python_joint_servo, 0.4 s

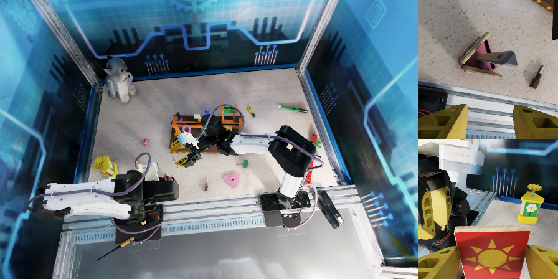R joints 51 100 54 29 -57 -17, 167 123 198, -32 93 -16, 94 33 4, 51. L joints -90 49 50 -81 -22 -106, 64 172 163, 39 -16 -91, 25 -93 27, 34. Camera -185 9 982, 46 -2 -89, -9 -100 -2
right.servo_j([0.882, 1.748, 0.939, 0.503, -0.987, -0.290])
right.gripper.move(0.051)
left.servo_j([-1.566, 0.864, 0.879, -1.406, -0.389, -1.842])
left.gripper.move(0.034)

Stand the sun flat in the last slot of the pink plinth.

right.servo_j([0.930, 1.985, 0.932, 0.755, -1.135, -0.229])
right.gripper.move(0.010)
left.servo_j([-1.566, 0.864, 0.879, -1.406, -0.387, -1.842])
left.gripper.move(0.035)
